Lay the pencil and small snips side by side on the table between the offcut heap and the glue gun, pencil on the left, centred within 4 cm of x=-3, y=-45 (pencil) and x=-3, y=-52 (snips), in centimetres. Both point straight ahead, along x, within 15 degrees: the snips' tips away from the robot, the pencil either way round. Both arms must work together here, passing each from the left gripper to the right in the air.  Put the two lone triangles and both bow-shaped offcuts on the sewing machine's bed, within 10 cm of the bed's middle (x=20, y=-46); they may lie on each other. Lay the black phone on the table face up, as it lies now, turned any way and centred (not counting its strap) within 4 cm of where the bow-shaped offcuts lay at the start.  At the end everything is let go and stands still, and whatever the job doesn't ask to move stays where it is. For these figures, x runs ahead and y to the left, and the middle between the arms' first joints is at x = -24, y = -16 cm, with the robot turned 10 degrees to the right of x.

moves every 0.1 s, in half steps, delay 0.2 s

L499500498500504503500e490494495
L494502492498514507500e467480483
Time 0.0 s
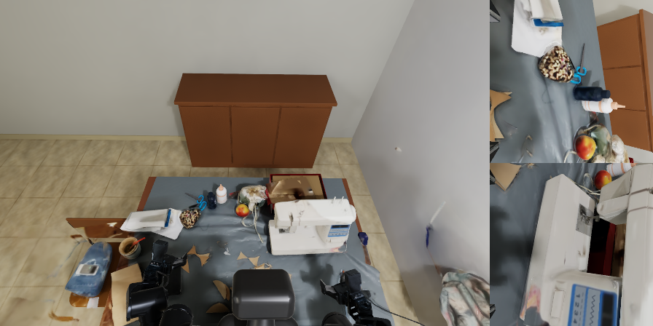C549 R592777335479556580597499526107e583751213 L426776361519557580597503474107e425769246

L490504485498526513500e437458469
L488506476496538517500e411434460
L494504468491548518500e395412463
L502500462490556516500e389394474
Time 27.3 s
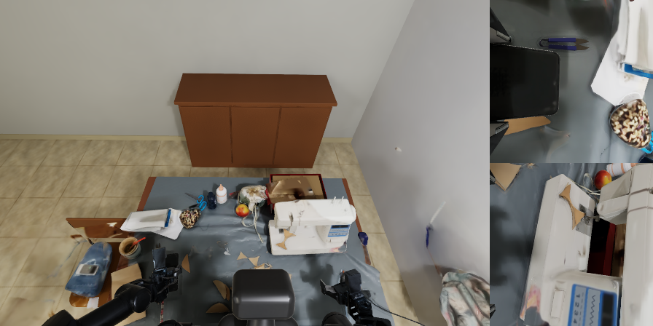C549 R592777335479556580597499526107e583751213 L417800348491582556599500516079e378710262

hold
L505498509e499500514
L519500526e497500542
L536504548501504502490e495500580
L557508564500508503490e501500612
L577510571500508503490e512504631
L597514570500508500490e526510638
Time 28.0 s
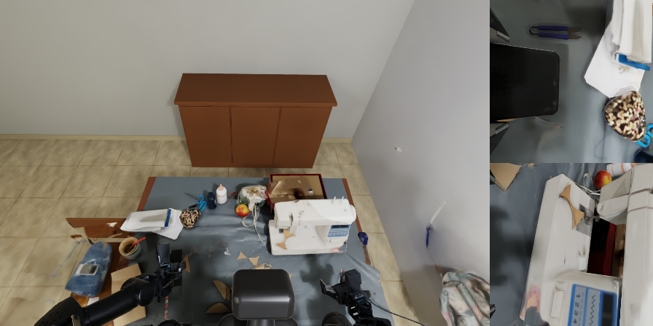C549 R592777335479556580597499526107e583751213 L426801358491582557599501514079e380711278

L602516561500508500490e538512631
L599512552500508500490e545514614
L585512535499506498490e541514588
L555508519e530510553
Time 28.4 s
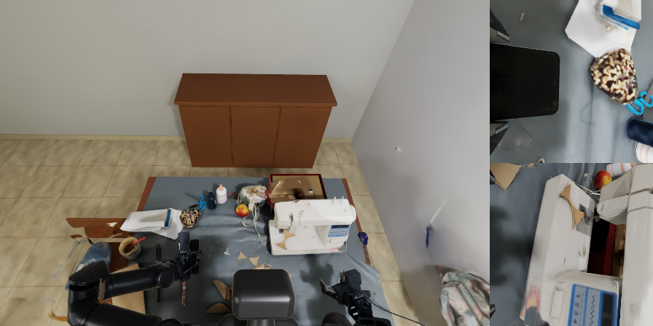C549 R592777335479556580597499526107e583751213 L445803370494582557600501509079e385712299

L522504507e514504522
L503504503
hold
hold
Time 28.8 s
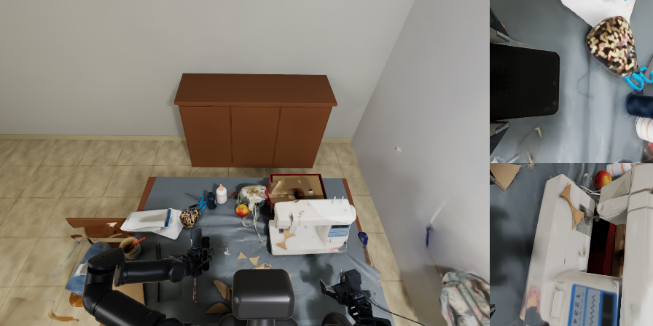C549 R592777335479556580597499526107e583751213 L450804371495582556600501508079e389714307

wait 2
L500530500
L500560500
L499564493
L498544494
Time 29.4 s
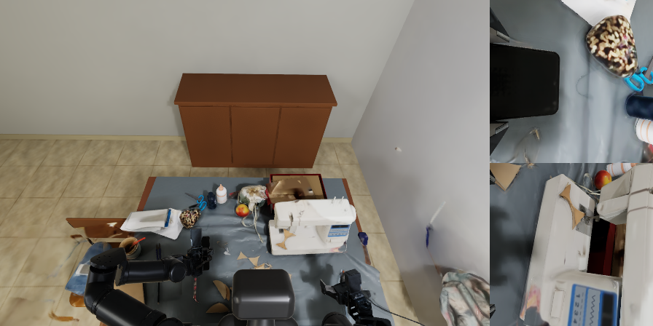C549 R592777335479556580597499526107e583751213 L450811372495582557600500509079e390716309

L499526498
L500518500
L502514499
L499508498500502500516
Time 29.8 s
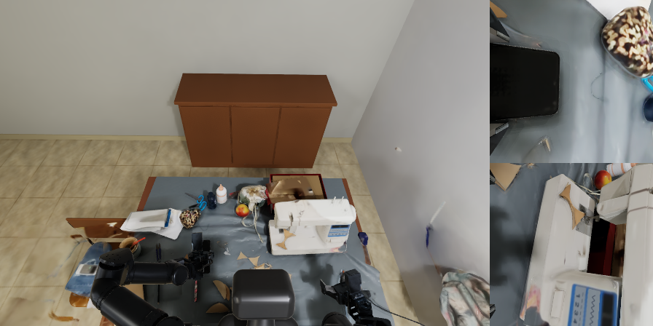C549 R592777335479556580597499526107e583751213 L450816371495582556600500509079e392719311

L499502498500500500516
L499500498500500500513
L499502498
hold
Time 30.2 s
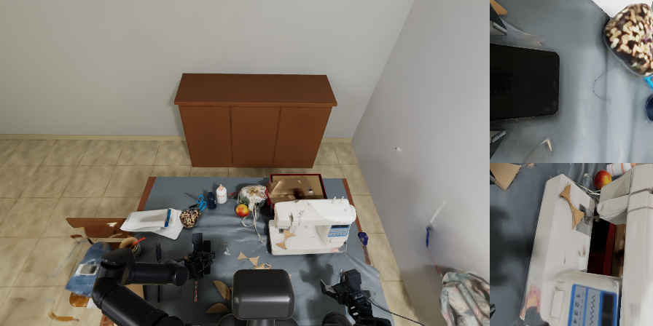C549 R592777335479556580597499526107e583751213 L450816371495582557600500508094e392719311

hold
hold
L499456498
L499410498
L504426507
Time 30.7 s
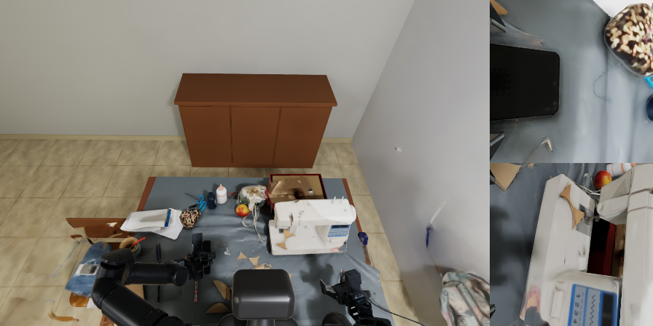C549 R592777335479556580597499526107e583751213 L449815370495583556600501508094e391718310

L503468510
hold
hold
hold
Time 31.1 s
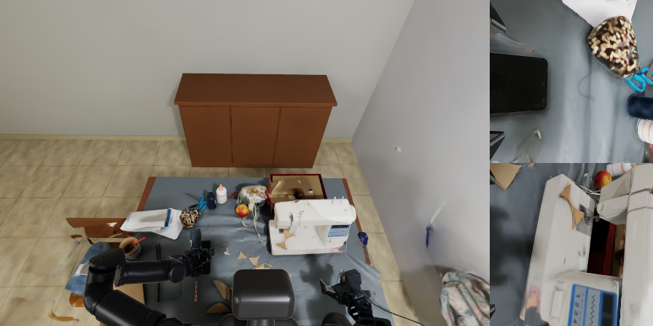C549 R592777335479556580597499526107e583751213 L449805371495582557600500508094e388714307

hold
L493500498501500502500e497500497
L466504494504496502500e487500479
L431510487508492503500e475498453
L400514472512490505500e466498426
L382518451515488505500e461496405
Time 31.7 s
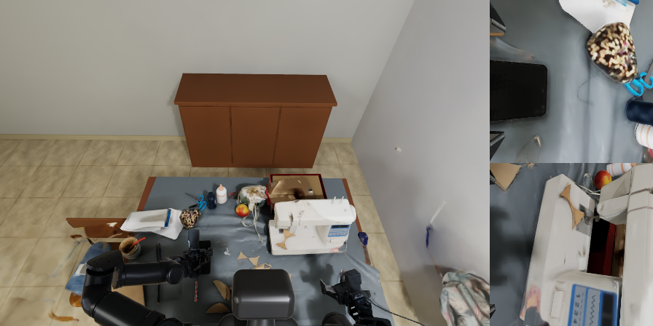C549 R592777335479556580597499526107e583751213 L443805371493580560599501510094e386714301

L372518430516488507500e462494385
L377516411515490505500e471492370
L389512392514490504500e480490359
L408506376514490504500e494488358
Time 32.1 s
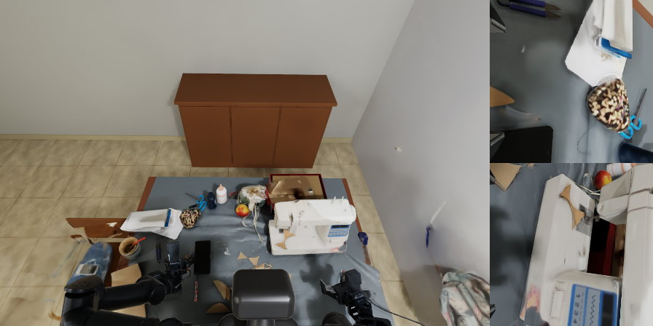C549 R592777335479556580597499526107e583751213 L420807360486570570599503516094e380712280

L435502369513492502500e509488356
L462494375513494500500e521490361
L485490384512496498500e531488373
L501488397510496497500e536488391
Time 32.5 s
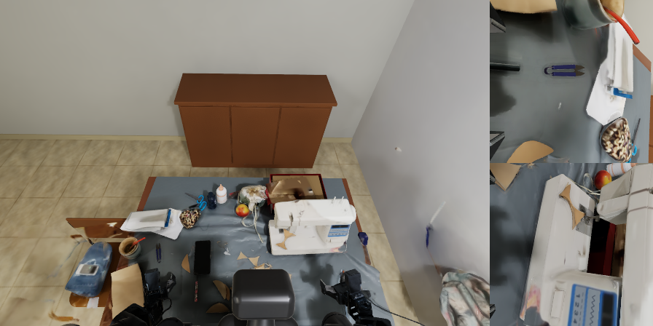C549 R592777335479556580597499526107e583751213 L406806333482561577598503520094e381710250

L511486417509496498500e535490412
L513488439506498498500e529492436
L511492464e520494462
L504496486e508498485
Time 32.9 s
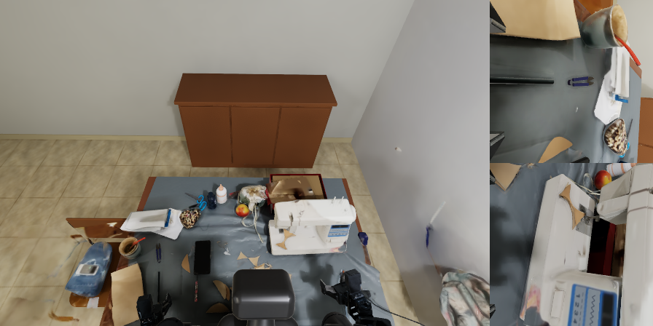C549 R592777335479556580597499526107e583751213 L408804318482557580598501521094e386708235

hold
hold
hold
hold
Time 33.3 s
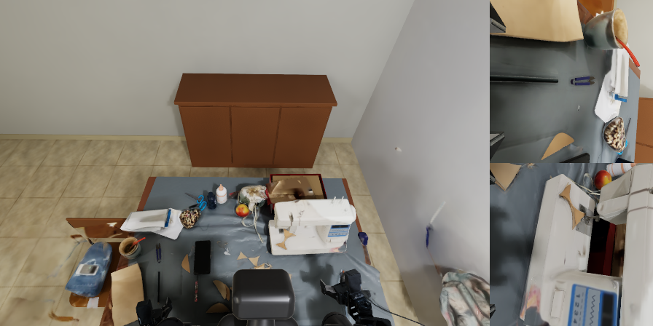C549 R592777336479556580597500526107e584751213 L408804317482557580598500521094e388708232

Re503500500
R498500504500498500500e511498501
R497500505500494497500e524496503
R497500508499490496500e536492506
R493502511499488496500e550488510
R492502515498486494500e561484513
R490504516496484493500e568480518
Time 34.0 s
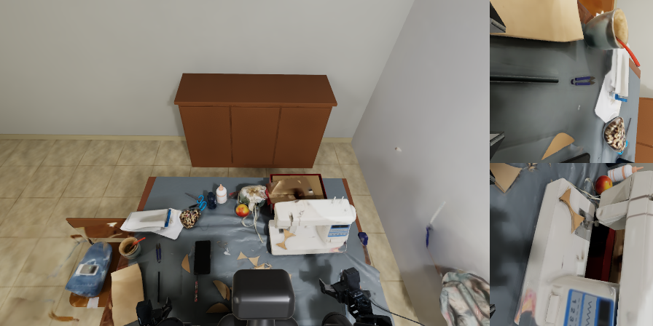C549 R590777337475556579595498532107e590750214 L408804317482557580598500521094e388708232

R489502518498480491500e576474524
R486502520498478491500e583468529
R483504520495478491500e588462538
R481504521495476491500e590458547
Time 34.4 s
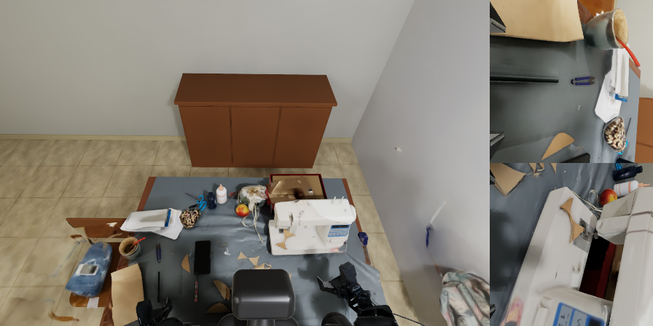C549 R587777341468559574590494544107e605745219 L408804317482557580598500521094e388708232

R478504521495474491500e589452555
R477506522494474490500e588446567
R473506523492474488500e586440576
R470506523492474488500e580434587
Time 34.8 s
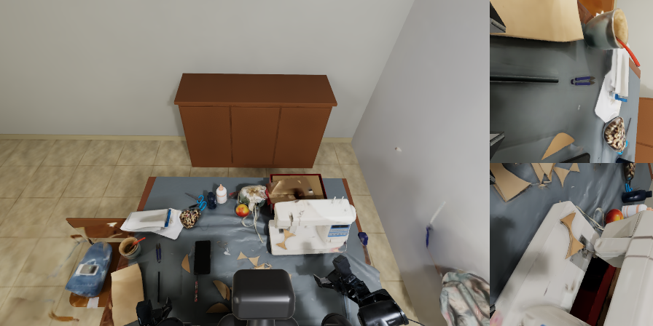C549 R582778345459563566581492559107e622736230 L408804317482557580598500521094e388708232

R467508523492474488500e570430595
R466510521491474487500e561426603
R462510520491474487500e551424612
R459510519491476487500e537424618
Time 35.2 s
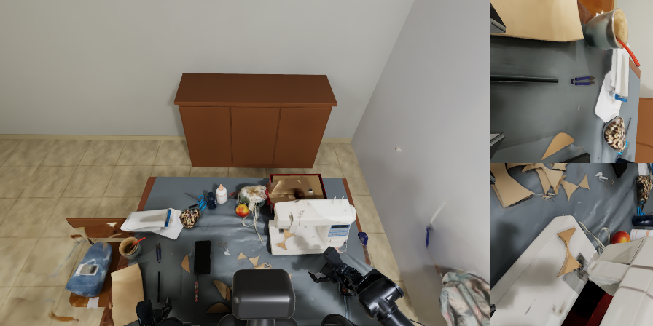C549 R575779350453570554569490572107e636723249 L408804317482557580598500521094e388708232

R456512519490476485500e524424624
R453514519490476485500e510424628
R450514519491478484500e494426629
R448518513491478484500e480430628
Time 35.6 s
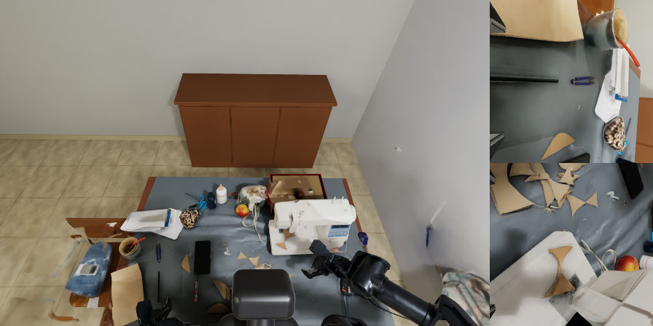C549 R565781355452578541554489584107e641707275 L408804317482557580598500521094e388708232

R442518510490478485500e466434624
R447516511491482484500e453436621
R441516511494482484500e443442615
R440520504494482484500e432448608
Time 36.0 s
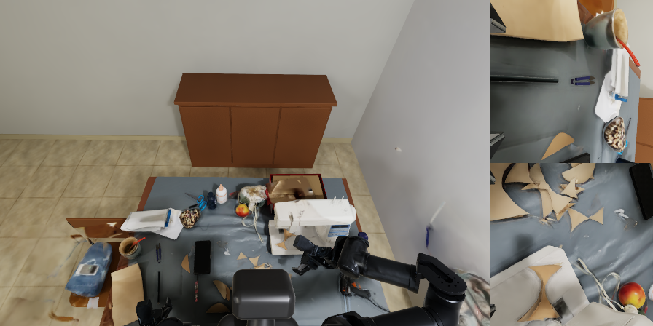C549 R555784357455584531543490590107e635695297 L408804317482557580598500521094e388708232

R442522500494484484500e424456599
R442524497497484484500e419462590
R442524494497486484500e414468581
R444526490497486484500e413474571
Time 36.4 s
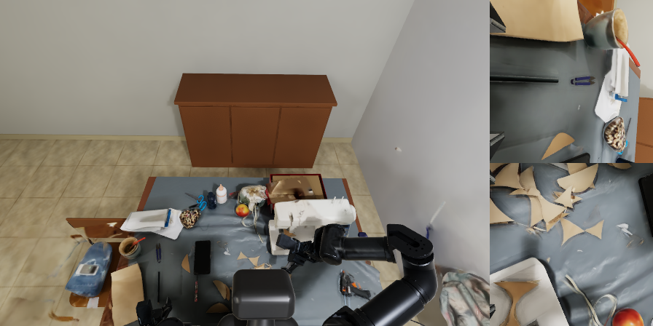C549 R542788357463590523531489594107e620685318 L408804317482557580598500521094e388708232

R445524491500486487500e416478561
R448522489499488490500e418482552
R456522485498490488500e423486542
R461520486498492488500e428492535
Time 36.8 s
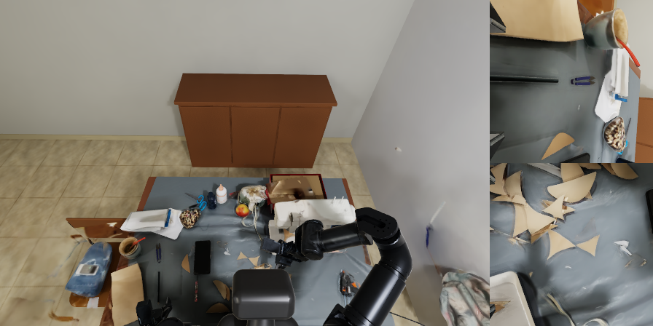C549 R532792355468593519524488596107e606681329 L408804317482557580598500521094e388708232

R463518487501492492500e437494528
R468514490502494493500e446496523
R475512490500496494500e456498516
R482508491e469498510
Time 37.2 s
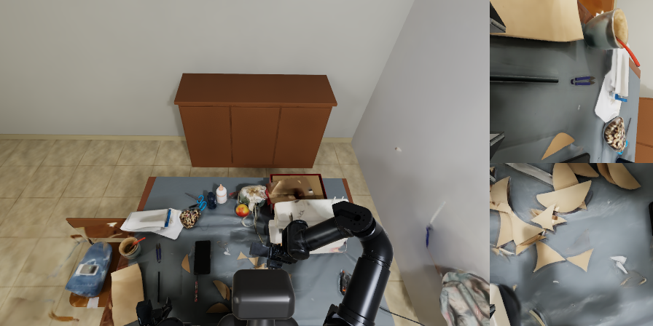C549 R525795353473595518518487597107e594679335 L408804317482557580598500521094e388708232

R488506495499498498500e481500506
R497504500e491500502
hold
hold
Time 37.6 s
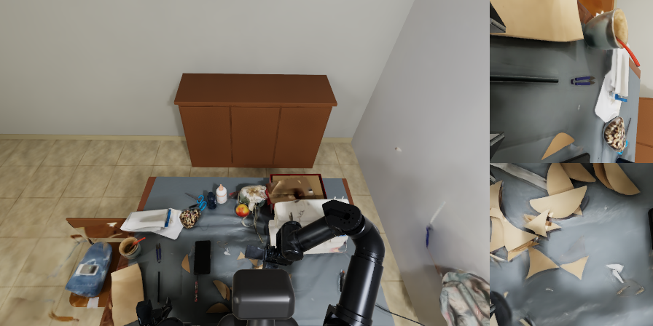C549 R523796352474595517517487598107e589679337 L408804317482557580598500521094e388708232

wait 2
R496502501500496500500e497504503
R484508503499488498500e491512508
R468514509499478498500e480526514
R454522513497470497500e472540519
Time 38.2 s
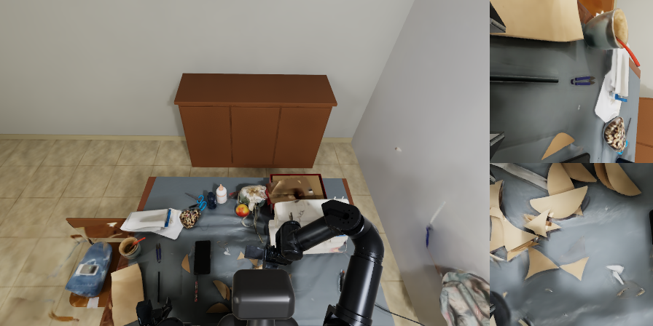C549 R522797352474595515513487598107e587681338 L408804317482557580598500521094e388708232

R446526520495466494500e464552523
R440528525494468492500e459562522
R438528532495472491500e456570519
R440528535497476490500e453576516
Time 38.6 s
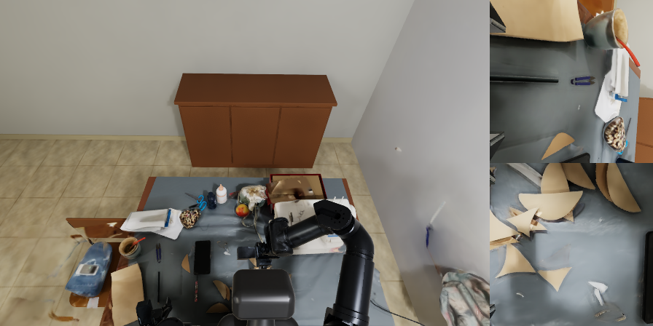C549 R513802357477597507489490599107e581689341 L408804317482557580598500521094e388708232

R443524535497484490500e454578511
R450520534495492488500e454576505
R458516531494500490500e456572501
R465514524492506491500e462564498
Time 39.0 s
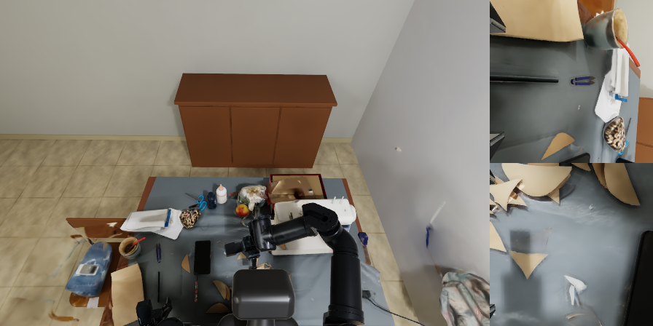C549 R503806365486599503475494597107e572703343 L408804317482557580598500521094e388708232

R475512516492508494500e469554495
R482508510493508495500e478540495
R490506503496506498500e486526496
R494504500e496512498
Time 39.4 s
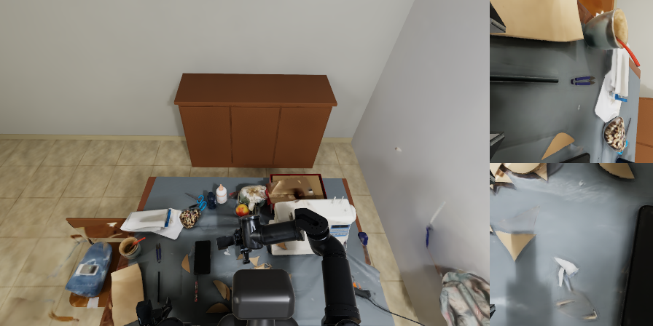C549 R499808370492600499479500598107e566713343 L408804317482557580598500521094e388708232

hold
hold
hold
hold
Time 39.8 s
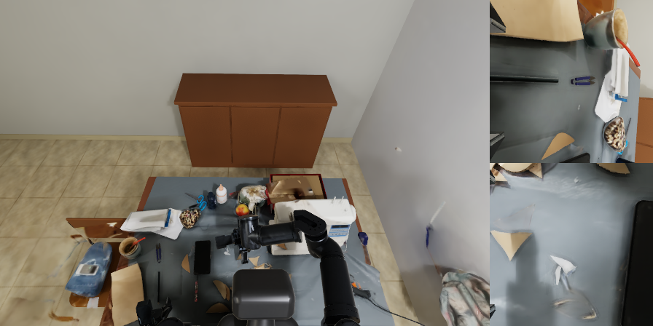C549 R498808370492600498480500598107e565715343 L408804317482557580598500521094e388708232

R501506502500502500460
R501514502500502500460
R500516503500502500466
R498516501500500500485
R500516500
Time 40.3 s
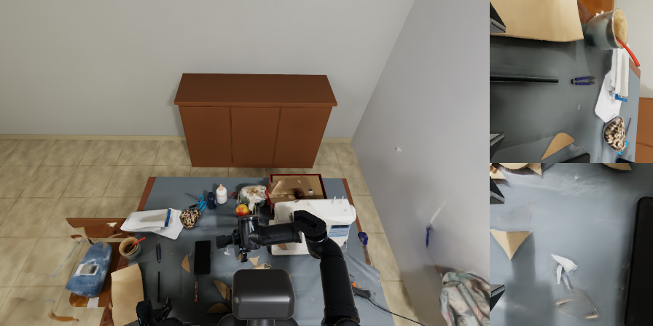C549 R498810370492600498482501598069e565716342 L408804317482557580598500521094e388708232

R500516500
R500514500e500524494
R500512500e500526494
R499512493
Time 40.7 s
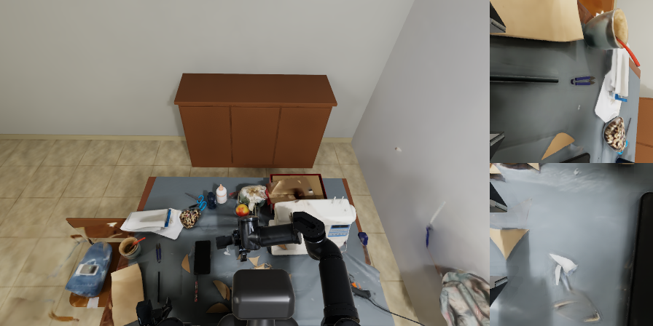C549 R498812371492600499481500598066e565719342 L408804317482557580598500521094e388708232

R499512496
R500510500
R500510500
R500510500
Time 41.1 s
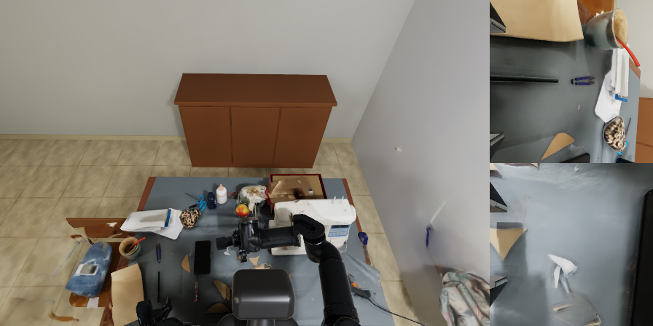C549 R498814371492600498482501598066e565721341 L408804317482557580598500521094e388708232

R500512500
R500512500e498520494
R499512498e499522493
R498510494
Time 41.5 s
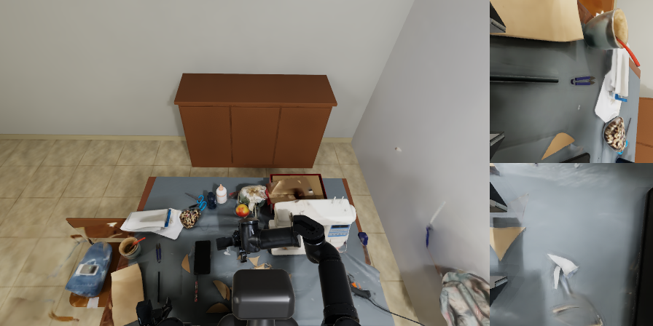C549 R499816371492600499481500598066e565723341 L408804317482557580598500521094e388708232

R500508497
R500506500
R500504500500500500464
R500502500502500499464
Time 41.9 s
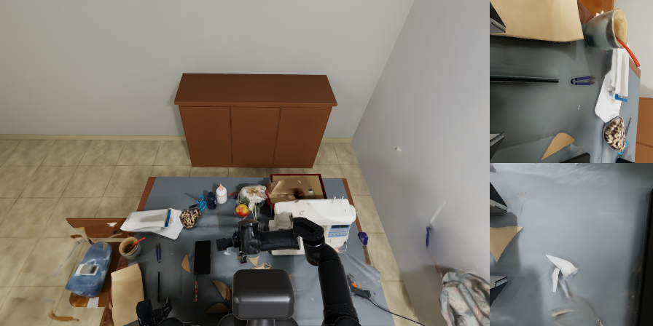C549 R498818370492600498481501598062e565725340 L408804317482557580598500521094e388708232

R498500501502500499474
R499504496499500498491
R499504496500500500494
R499504496500500500494
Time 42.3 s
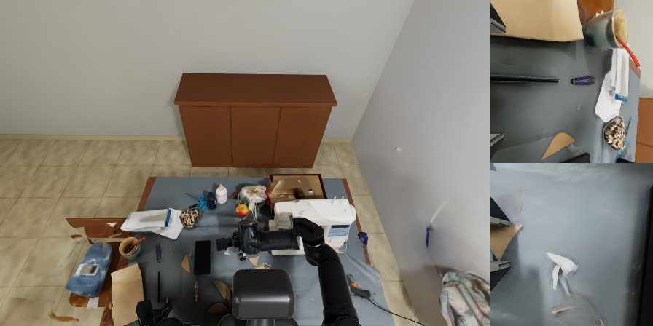C549 R498817371492600499482500598037e564725340 L408804317482557580598500521094e388708232

R500504494498500501494
R502504496498500501504
R502504496
R500504494
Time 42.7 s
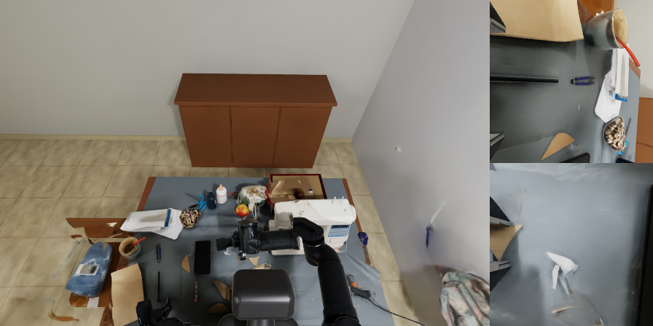C549 R498817371492600499482500598037e564725340 L408804317482557580598500521094e388708232

R500504494
R502504496
R502504496
R500504494
R500504494
R502504496
R502504496
R502504496
R502504496
R502504496
R502498496
R502492496
R500480497
R500470503
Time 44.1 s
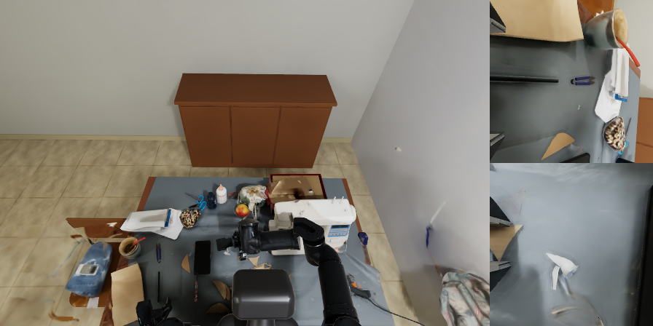C549 R498817370492600498482501598037e565724341 L408804317482557580598500521094e388708232

R498462507
R498462507
R498464507
R498464507e505492503
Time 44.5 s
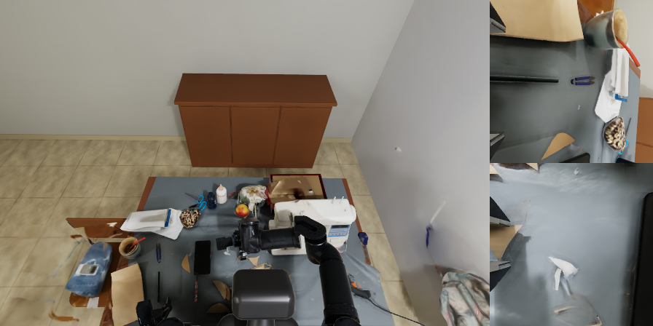C549 R498812370492600497482501598037e566722341 L408804317482557580598500521094e388708232

R500464506e507492502
R497474503
R500486503
R500492506
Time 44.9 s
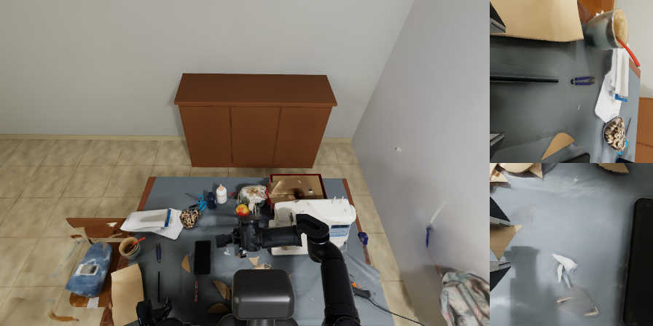C549 R498806370492600498482501598037e567721342 L408804317482557580598500521094e388708232

R498494504
R498494504
R498494504
R498494504
R500496503
hold
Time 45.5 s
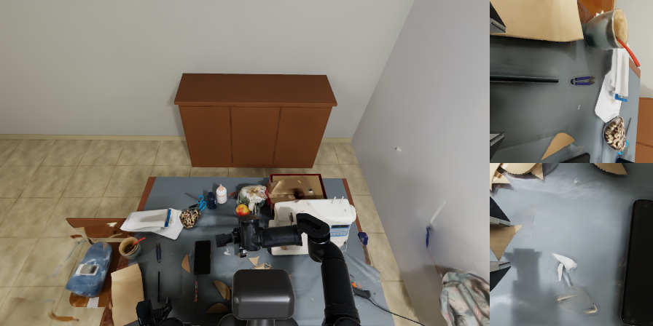C549 R498806370492600498482500598037e567720342 L408804317482557580598500521094e388708232

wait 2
R504498502e501494502
R518496503504498499500e517482504
R541492505513496500500e536468506
R561486501516494500500e556452504
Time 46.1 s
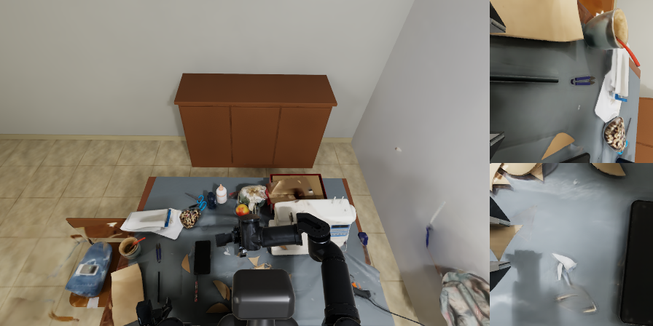C549 R499805370491600499481500598037e570717342 L408804317482557580598500521094e388708232

R580480495516496500500e571440500
R593478486516500500500e579432493
R603474473516502500500e583428487
R604470461514504501500e584428478
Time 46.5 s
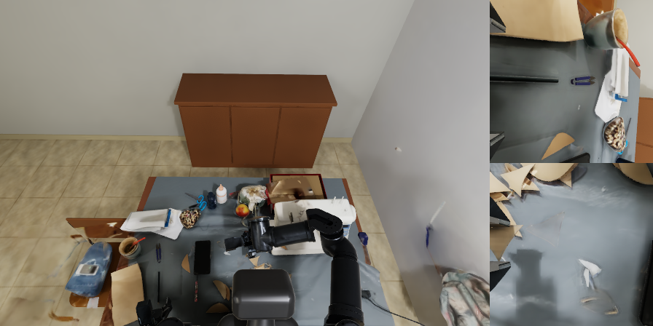C549 R512802368490599509480489597037e581708342 L408804317482557580598500521094e388708232

R599470453511508501500e580432471
R589470448508510501500e571442469
R574472448507510502500e559452468
R556478458506510500500e548464473
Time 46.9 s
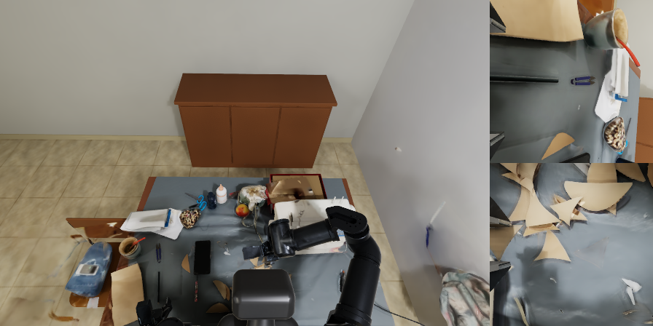C549 R531797358490598517485482597037e596696338 L408804317482557580598500521094e388708232

R536486474503506500500e527480482
R516494491e513490491
R506500500
hold
